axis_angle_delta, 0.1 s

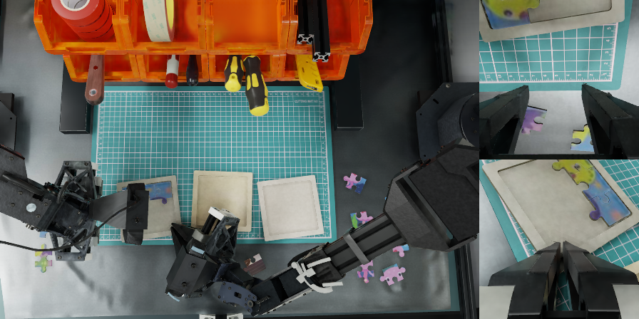R -164 76 18, 52 67 -53, 85 -45 26, 0. L -133 222 40, 3 1 -100, -100 3 -3, 39. Camera -186 -10 790, 19 -3 -98, -2 -100 3

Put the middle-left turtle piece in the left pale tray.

right position: -0.3 -0.3 -0.4; rotation: -0.81 0.38 0.46 0.9
left position: -1.0 4.2 -0.7; rotation: 0.02 0.20 -0.98 2.6; gripper: 3.8
